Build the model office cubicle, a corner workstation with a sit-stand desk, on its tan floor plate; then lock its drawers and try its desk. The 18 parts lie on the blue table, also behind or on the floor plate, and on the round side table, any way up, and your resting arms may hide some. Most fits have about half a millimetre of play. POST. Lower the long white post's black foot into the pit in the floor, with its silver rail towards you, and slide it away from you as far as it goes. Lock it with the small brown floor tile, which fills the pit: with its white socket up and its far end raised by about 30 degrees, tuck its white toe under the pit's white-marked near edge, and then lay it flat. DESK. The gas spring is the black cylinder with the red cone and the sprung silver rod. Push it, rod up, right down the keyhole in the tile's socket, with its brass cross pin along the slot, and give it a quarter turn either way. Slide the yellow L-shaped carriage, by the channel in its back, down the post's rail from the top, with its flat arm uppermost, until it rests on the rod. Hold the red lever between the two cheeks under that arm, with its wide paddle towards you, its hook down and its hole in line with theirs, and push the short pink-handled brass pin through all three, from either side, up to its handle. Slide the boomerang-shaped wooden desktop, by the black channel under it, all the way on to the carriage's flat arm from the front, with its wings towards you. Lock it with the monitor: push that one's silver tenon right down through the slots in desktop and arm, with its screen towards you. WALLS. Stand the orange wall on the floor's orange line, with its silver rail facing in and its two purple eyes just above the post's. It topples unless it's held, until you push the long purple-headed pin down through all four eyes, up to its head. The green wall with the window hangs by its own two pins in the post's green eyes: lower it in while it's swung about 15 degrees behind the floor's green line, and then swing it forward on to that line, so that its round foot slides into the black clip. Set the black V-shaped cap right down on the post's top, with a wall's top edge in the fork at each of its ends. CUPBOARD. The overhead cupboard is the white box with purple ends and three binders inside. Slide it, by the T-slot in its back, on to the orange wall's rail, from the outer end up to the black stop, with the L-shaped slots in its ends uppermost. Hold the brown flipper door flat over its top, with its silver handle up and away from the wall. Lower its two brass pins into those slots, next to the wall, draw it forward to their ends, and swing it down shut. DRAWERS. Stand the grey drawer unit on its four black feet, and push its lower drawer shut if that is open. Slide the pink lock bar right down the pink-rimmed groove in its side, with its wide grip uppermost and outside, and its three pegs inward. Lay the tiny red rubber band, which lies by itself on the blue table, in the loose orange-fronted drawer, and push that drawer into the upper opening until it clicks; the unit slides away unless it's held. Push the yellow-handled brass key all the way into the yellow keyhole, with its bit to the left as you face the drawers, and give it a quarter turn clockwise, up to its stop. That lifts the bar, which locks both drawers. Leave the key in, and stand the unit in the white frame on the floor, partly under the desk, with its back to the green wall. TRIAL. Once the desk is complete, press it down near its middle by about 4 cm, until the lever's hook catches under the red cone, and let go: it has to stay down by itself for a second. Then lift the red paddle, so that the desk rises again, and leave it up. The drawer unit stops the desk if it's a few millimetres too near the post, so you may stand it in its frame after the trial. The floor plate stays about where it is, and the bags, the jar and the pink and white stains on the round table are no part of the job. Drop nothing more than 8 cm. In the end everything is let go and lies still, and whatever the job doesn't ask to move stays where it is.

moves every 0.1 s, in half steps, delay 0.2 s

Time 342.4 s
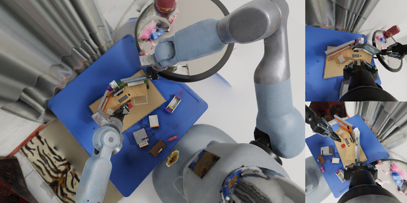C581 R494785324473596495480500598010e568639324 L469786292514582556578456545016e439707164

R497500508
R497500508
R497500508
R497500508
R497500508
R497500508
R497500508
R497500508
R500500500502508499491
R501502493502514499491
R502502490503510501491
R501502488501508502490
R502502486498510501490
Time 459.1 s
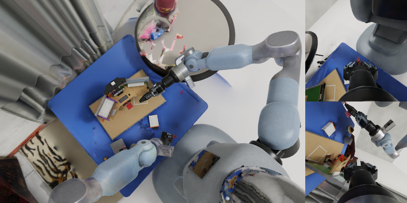C581 R487772292420515442514411458019e623711330 L526811254544587523491530405013e438682201

R503500472527484516500e497510497 L478480499518530510490
R503498472525486517500 L475480503518532511490
R502500471525484517500 L475480503520532511490
R501498469527482516500 L474480501519532509490
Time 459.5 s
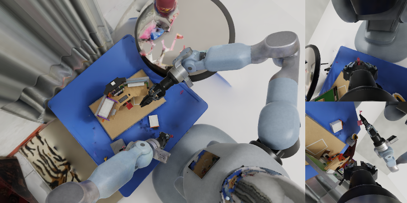C581 R488773287425518436530424443019e621712330 L522807255543587525467541415013e438676200

R502498471528484518500 L472482502518532510490
R502498471528484518500 L467482504518530511490e499476478
R502500471527484516500 L466484507520530511490e497480475
R501498473525484517500 L468484506519530509490
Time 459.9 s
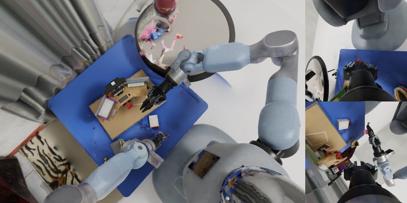C581 R489773281430523432546441433019e620712330 L517803255544586527445549433013e439669199

R503498472525484517500 L465484505520530511490
R503500472527484516500 L463484506520530511490
R502498471527482516500 L465484505518530510490
R502498471527482516500 L461486507518530511490
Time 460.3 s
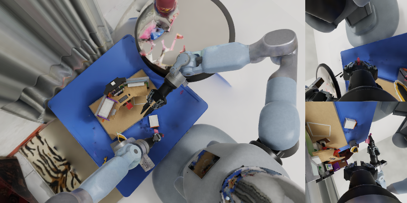C581 R489774277435528430558458430019e619711331 L511801256544585530430553453013e439665195

R501498473528484518500e497502499 L461486507520530511490e499486474
R501496482516490510500e501506497 L462486504520530511490e498488472
R498494492 L463484506520530511490
L464484508518530510490
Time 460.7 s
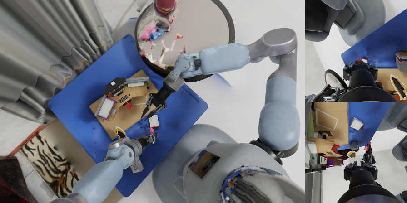C581 R490775272440536429570481431019e618710332 L505798257545584531418552478013e439661192

L461486507518530510490
L461486507520530511490
L461486507520530511490
L464486508518530511490
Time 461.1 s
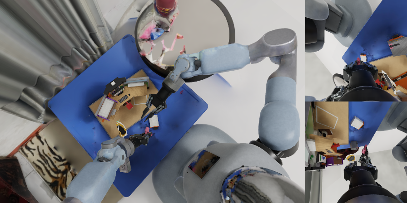C581 R490774271440536429571483432019e618710331 L497794258547582532412547509014e439657189

L464486508520530511490e501492482
L468484506520530511490e500496480
L468484508519528509490
L481490507511516506490
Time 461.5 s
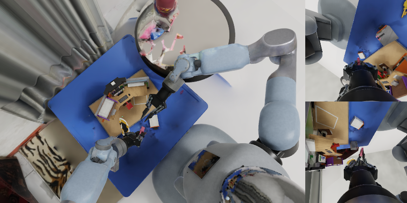C581 R490774271440536428571483432019e618711331 L491792259549581533414537536014e440655187

L480492505510514507490
L484490503512520508490
L480490505511518506490
L488494503508510503490
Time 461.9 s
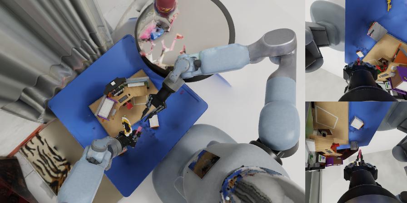C581 R490774271440536428571483432019e618711331 L487790260550580533419528552014e440654186

L490494502506510504490
L490492502508512503490
L486492504509514505490
L487492501509514505490
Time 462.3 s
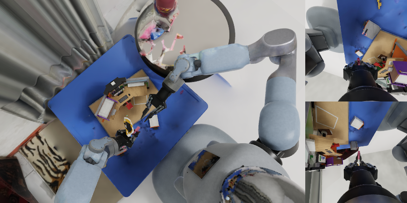C581 R490774271440536428571483432019e618711331 L484789260551580533424523561014e440653185

L490492502508512503490
L494496501503506503490
hold
hold
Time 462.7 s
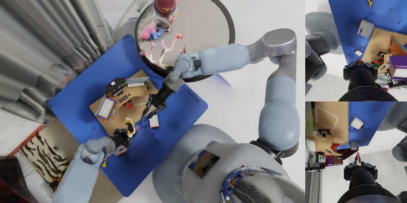C581 R490774271440536428571483432019e618711331 L482787261551579533429517568014e440653185

hold
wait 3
R487508486
R476514476501502497500
R474514472
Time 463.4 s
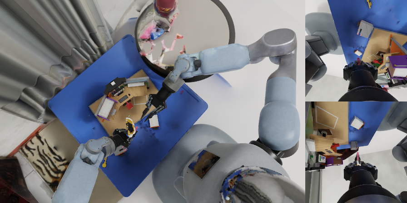C581 R489774271440536429571483432019e617711331 L482787260551579533429517569014e440652185

R485510481
R489510485
R491510489
R490508487
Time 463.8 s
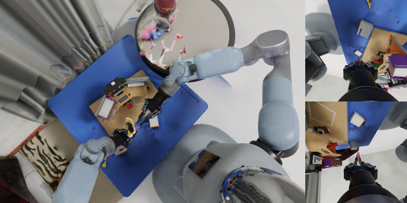C581 R485776266440537429571483431019e613714332 L482787260551579533429517569014e440652185

R492508488
R493506490
R497504495
R496504495
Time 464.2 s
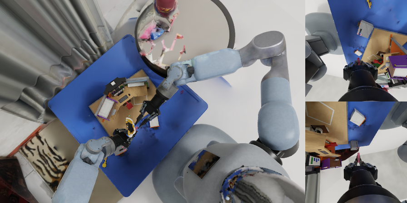C581 R483777264440537429571483431019e611715331 L482787260551579533429517569014e440652185

R495506494
R494506492
R497506495501500497480
R499504498501500497480
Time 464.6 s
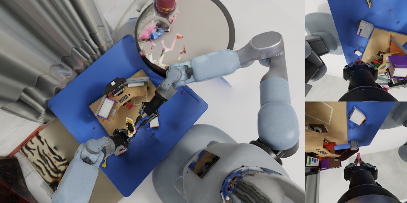C581 R482778263440537429571482431019e610716331 L482787260551579533429517569014e440652185

R500500500500500500489
R500498500500500500495
R500498500500500500495
R498498501500500500495
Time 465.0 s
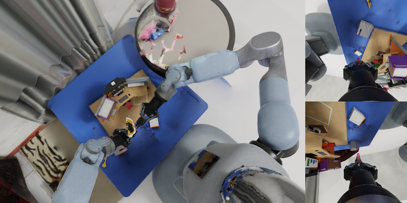C581 R482779262441538429570482431006e609717331 L482787261551579533429517569014e440652185

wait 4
L500500500500500500514
L500500500500500500511
L501500502500500500508
hold
hold
hold
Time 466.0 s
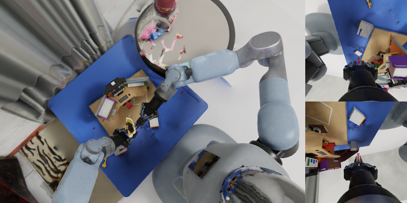C581 R482779262441538429570482431006e609716331 L482787260551579533429517569023e441652185

hold
L481470487
L461440476
L446426474
L448426473
L468456484
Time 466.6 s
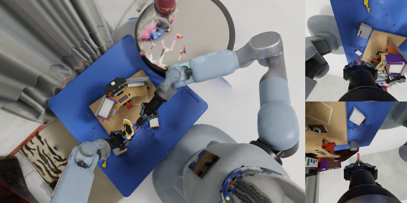C581 R482779262441538429570482431006e609716331 L478780257552579532430518569023e442648179

L486486498
hold
hold
L481506502490488498500
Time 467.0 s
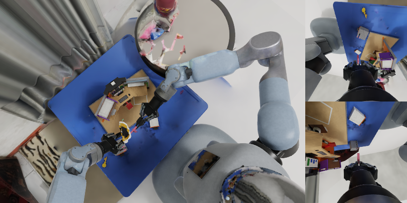C581 R482779262441538429570482431006e609716331 L473772255551579533429517569023e444643173

L462510509479476497500
L456518514476474496500
L460524514478474495500
R487508475503508505494 L468532508478476495500
R470516450505518511494 L477534506480480496500
